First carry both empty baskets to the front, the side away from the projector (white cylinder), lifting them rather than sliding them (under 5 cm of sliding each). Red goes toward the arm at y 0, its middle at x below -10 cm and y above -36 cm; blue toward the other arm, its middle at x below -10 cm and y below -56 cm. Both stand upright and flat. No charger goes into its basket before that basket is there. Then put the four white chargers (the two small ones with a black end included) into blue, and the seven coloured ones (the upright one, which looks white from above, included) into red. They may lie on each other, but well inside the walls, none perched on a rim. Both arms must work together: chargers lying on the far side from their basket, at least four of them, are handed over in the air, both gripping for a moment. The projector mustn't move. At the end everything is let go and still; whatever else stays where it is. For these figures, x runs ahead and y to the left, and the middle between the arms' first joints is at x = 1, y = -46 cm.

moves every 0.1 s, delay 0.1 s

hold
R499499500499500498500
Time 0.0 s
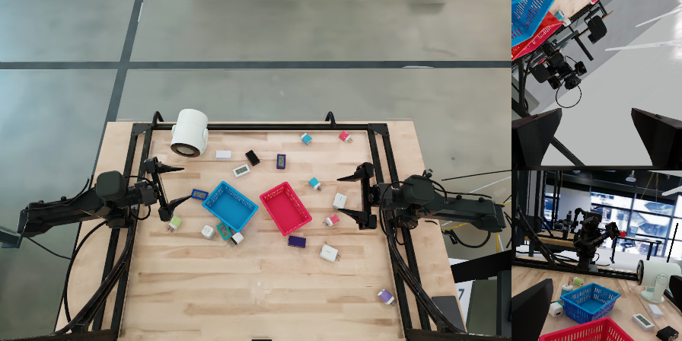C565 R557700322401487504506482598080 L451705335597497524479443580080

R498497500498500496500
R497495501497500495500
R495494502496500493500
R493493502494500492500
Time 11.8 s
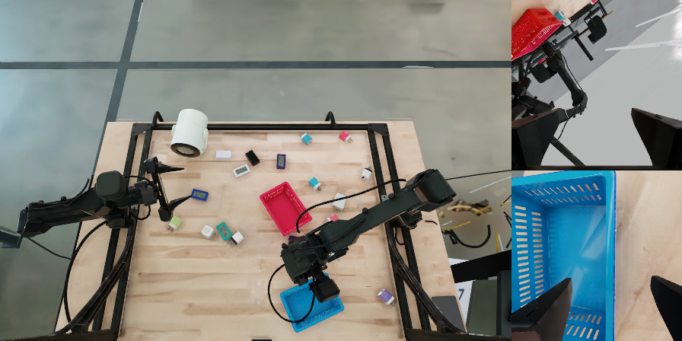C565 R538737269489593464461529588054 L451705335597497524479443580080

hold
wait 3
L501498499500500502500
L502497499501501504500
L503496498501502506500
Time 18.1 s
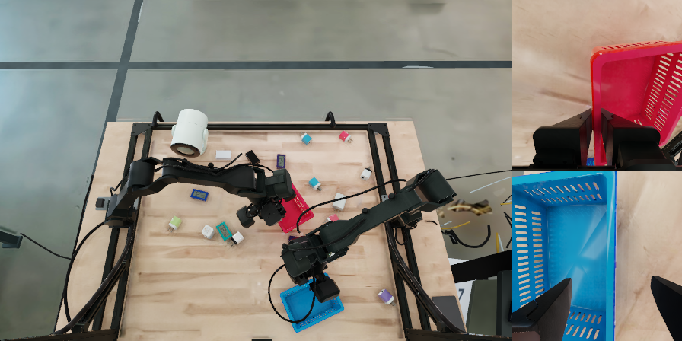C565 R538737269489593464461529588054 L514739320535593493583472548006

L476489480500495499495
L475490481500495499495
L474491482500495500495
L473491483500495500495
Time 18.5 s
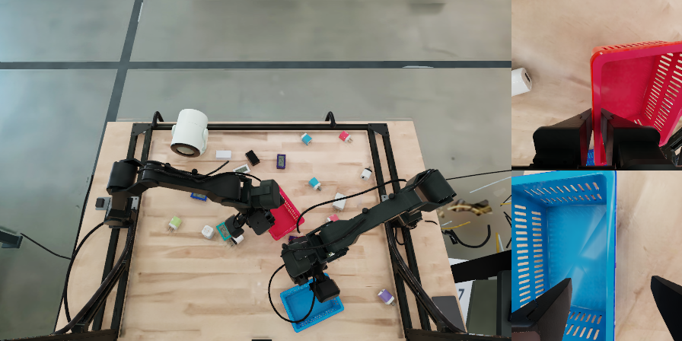C565 R538737269489593464461529588054 L505734313536593495580472553006

L472492484499495499495
L471494485499495499495
L471496484499496499495
L472497482500496499495
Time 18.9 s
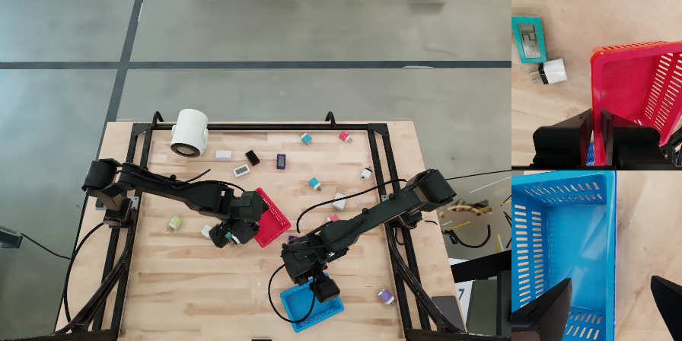C565 R538737269489593464461529588054 L493731306537593497576471558006

L476501478500499500495
L480503475500501501495
L482504473499503501495
L483504472500504500495
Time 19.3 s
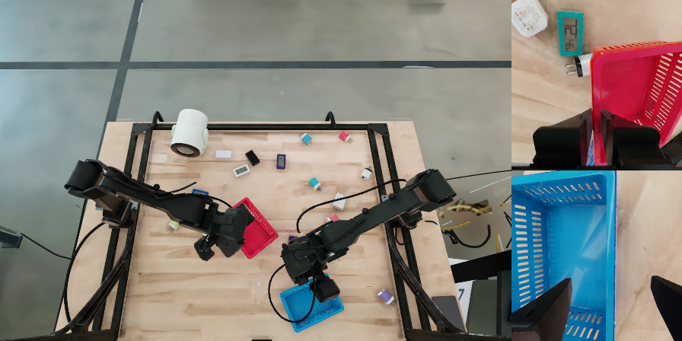C565 R538737269489593464461529588054 L484732297537593497576471558006

L482505472500504500495
L482504473500504500495
L480505474500504501495
L479505474500504501495
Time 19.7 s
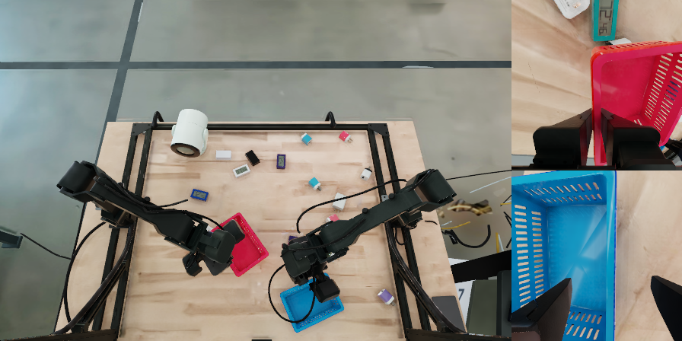C565 R538737269489593464461529588054 L477733286537593495579472554006

L478505475500503500495
L478505476500504500495
L477505477500504500495
L476505478500504500495
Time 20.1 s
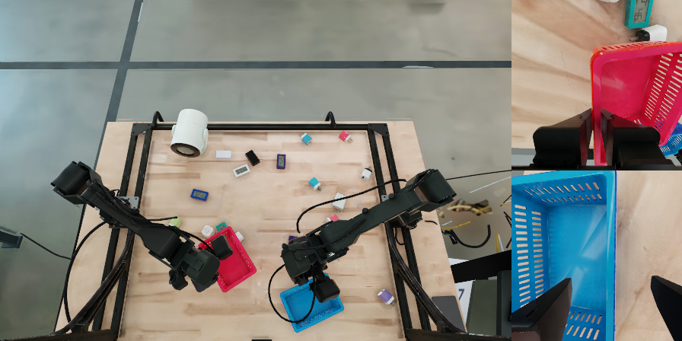C565 R538737269489593464461529588054 L468736277536593493582472549006

L475506480500504500495
L474506480500504500495
L476512482500504500495
L479518486500503500495
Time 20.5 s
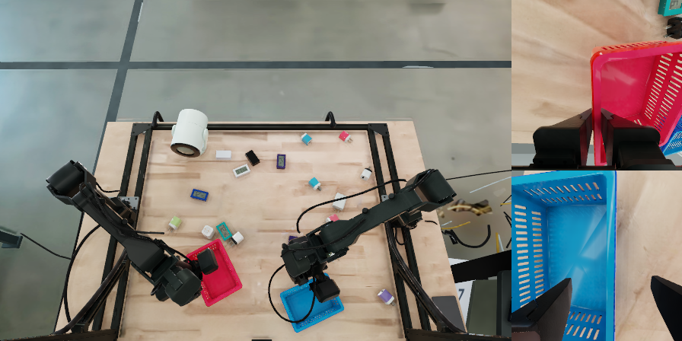C565 R538737269489593464461529588054 L457738269535593491585472544006

L488521493
L497521498
L501517500
L500512500
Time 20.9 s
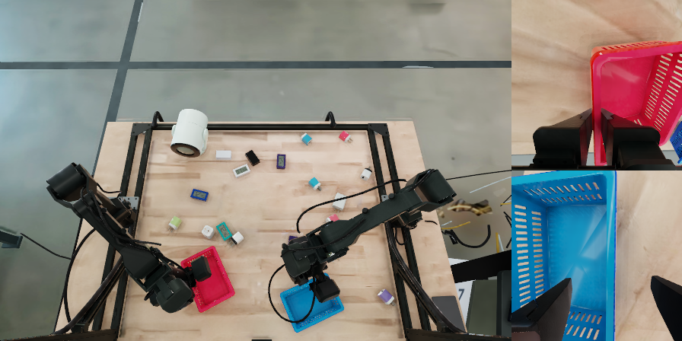C565 R538737269489593464461529588054 L453746266535593491586472543006

L500506500500500500531
L500502500500500500531
L500500500500500500524
L500500500500500500505
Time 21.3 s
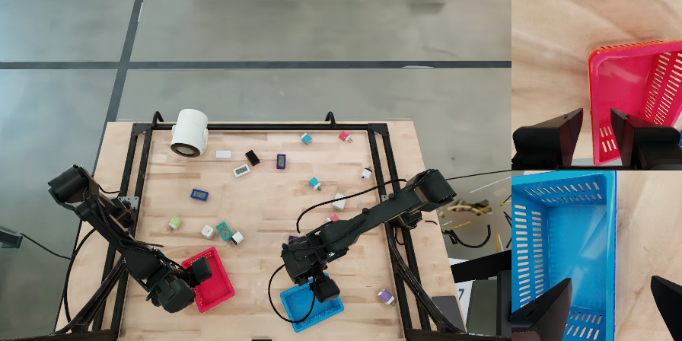C565 R538737269489593464461529588054 L453748266535593491586472543033

L498494501
L496489501
L494484501
L492482502
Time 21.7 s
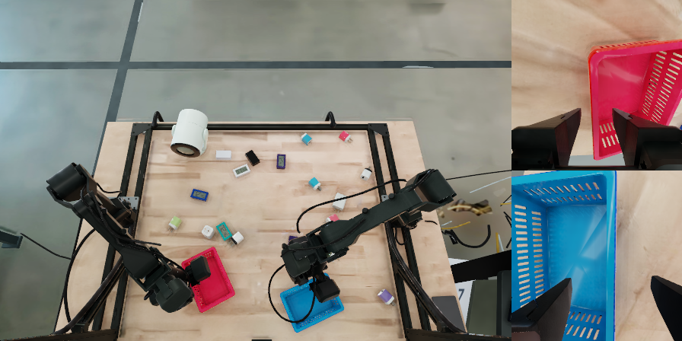C565 R538737269489593464461529588054 L452746267535593491586472542035

L492480502500500500518
L493480502500500500518
L496488501500500500511
L499496501
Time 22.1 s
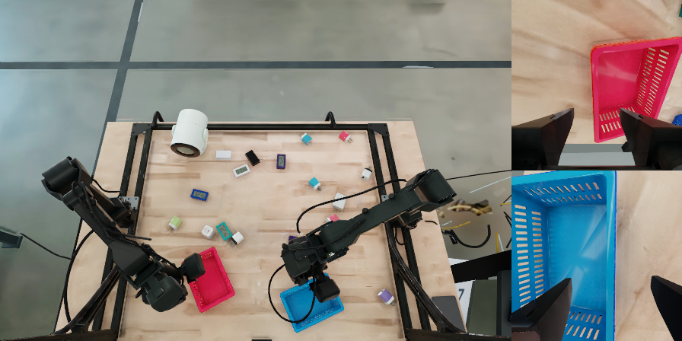C565 R538737269489593464461529588054 L449739267535593491586472542052

L500500501
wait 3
R501499502501502499500
R506501507503507496500
R512501513504513493500
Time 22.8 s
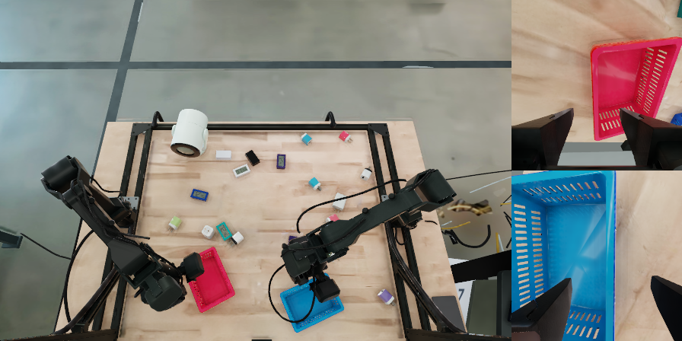C565 R538737270489593465463529588054 L449738268535593491586471542053

R518503520506520491500
R522503525508525489500
R525502528510528489500
R527501529511528490500
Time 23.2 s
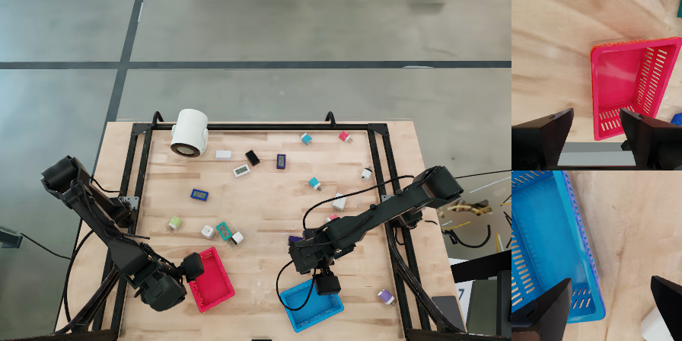C565 R545737277493597477493522597054 L449738268535593491586471542053

R527501529511528491500
R525500527510526492500
R522499524510522494500
R517499519508517497500
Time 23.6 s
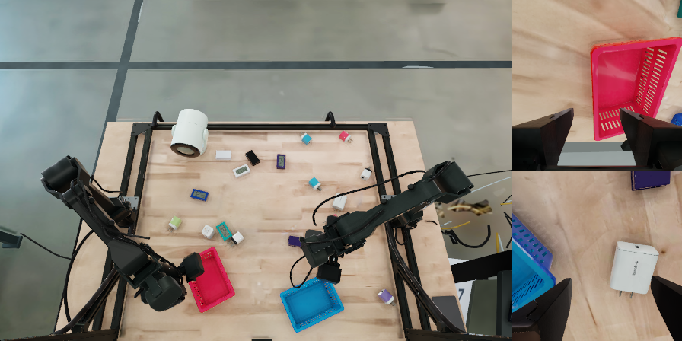C565 R555737288499600494531506595054 L449738268535593491586471542053

R510500512505511499500
R505500505502504499500
hold
hold
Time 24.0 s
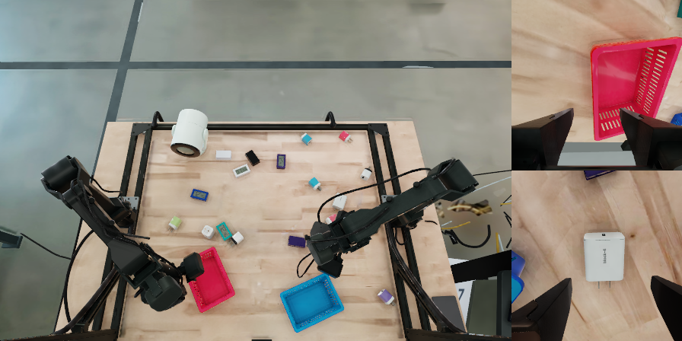C565 R558737292501600501543499590054 L449738268535593491586471542053

hold
hold
hold
R500506499500500500513
R500511499500500500513
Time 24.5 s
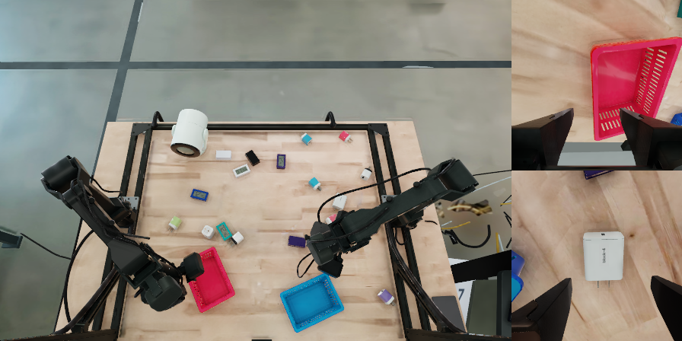C565 R558737292501600501543499590056 L449738268535593491586471542053

R500514499500500500508
R500514500
R501515500
R501515499
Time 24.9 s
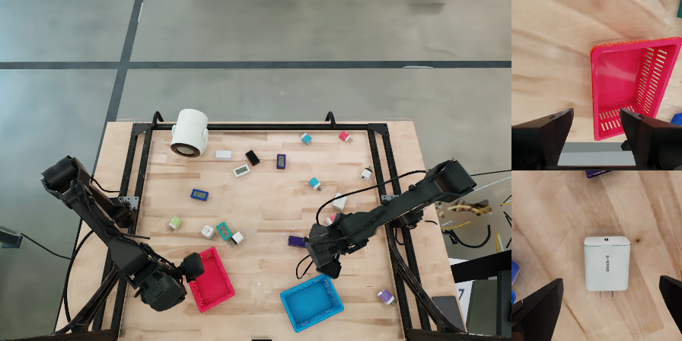C565 R558742292501600500542499591066 L449738268535593491586471542053

R501515499
R501514499
R501514500
R501515500
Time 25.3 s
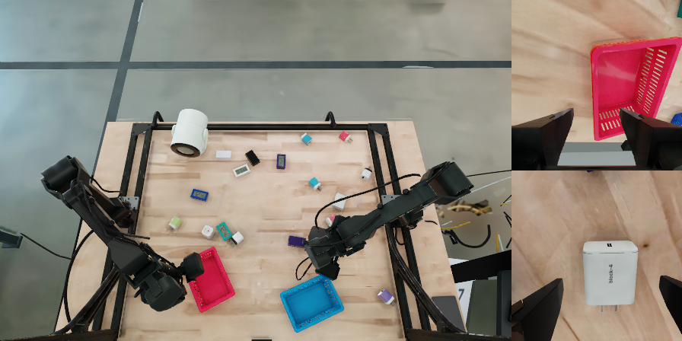C565 R559748291501600500542499591066 L449738268535593491586471542053

R500515500
R500514500
R501509500500500500460
R501504500500500499460
